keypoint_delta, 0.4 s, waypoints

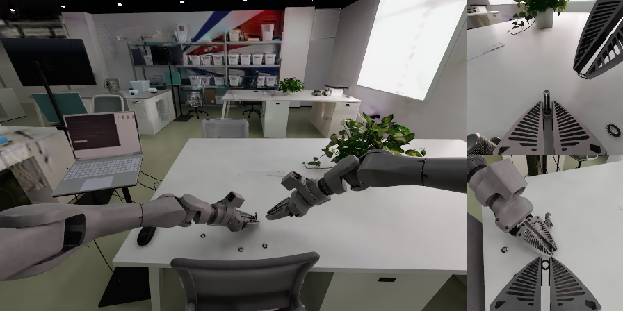R 140 539 547, -58 76 29, 43 -1 90, 13. L 91 612 587, 71 57 41, 49 1 -87, 16. Base. Camera 630, 0 45 89, 100 0 0

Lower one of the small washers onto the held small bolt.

R488512515493487523493488513 L500500500498500504502500497 B500500500
